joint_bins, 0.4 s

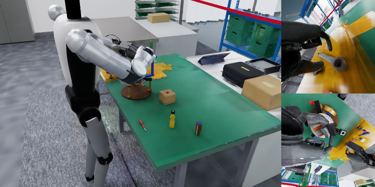R joints -53 -4 59 -67 12 39 -2, 369 52 202, -39 37 -84, 66 75 2, 28, tips 70 133 65, 40 134 143, 26 99 68, 2 107 72, -20 113 68. L joints -43 28 -48 -51 -54 -16 -8, 502 341 52, 9 14 -99, -84 54 0, 40, tips 54 -121 96, 5 -136 149, -8 -97 68, -29 -99 69, -49 -97 67. Camera -161 -1176 768, 38 77 -51, 90 -44 0

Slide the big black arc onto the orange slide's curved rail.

125 126 134 118 138 128 140 0 128 128 128 128 128 128 128 128 128 128 128 128 128 128 128 128 128 128 128 128 128 128 118 128 128 128 128 128 128 128 128 128 128 128 128 128 128 128
